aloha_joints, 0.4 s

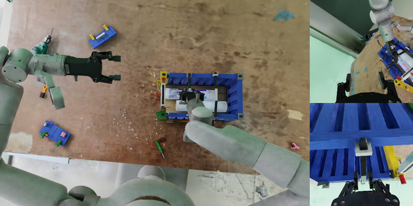R joints 131 33 -122 -116 -10 -13 57, 437 -73 226, 50 8 -86, -14 99 1, 21. L joints -117 71 106 -87 -71 -34 -64, 424 171 467, 15 -98 -13, -63 0 -77, 59. Camera 265 32 1150, 12 2 -99, 16 -99 0
[-2.046, 1.231, 1.845, -1.519, -1.244, -0.598, -1.109, 0.83, 2.294, 0.572, -2.128, -2.021, -0.171, -0.235, 0.999, 0.29]

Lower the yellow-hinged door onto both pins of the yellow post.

[-2.082, 1.161, 1.874, -1.456, -1.047, -0.563, -1.129, 0.86, 2.310, 0.581, -2.119, -2.031, -0.157, -0.241, 1.010, 0.31]
